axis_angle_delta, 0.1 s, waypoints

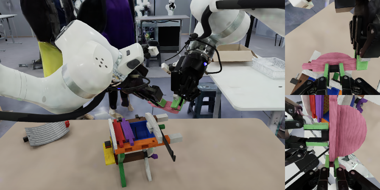R 465 -109 263, -60 43 -67, 31 -65 -69, 11. L 500 -58 256, 32 -65 -69, -74 -62 25, 22. Camera -90 -28 567, 90 3 -44, 3 -100 -2

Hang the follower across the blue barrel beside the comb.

right position: 0.0 0.0 0.0; rotation: 0.27 -0.60 -0.76 0.3; gripper: 2.4
left position: 0.0 0.0 0.0; rotation: -0.58 -0.45 -0.67 0.2; gripper: 0.0
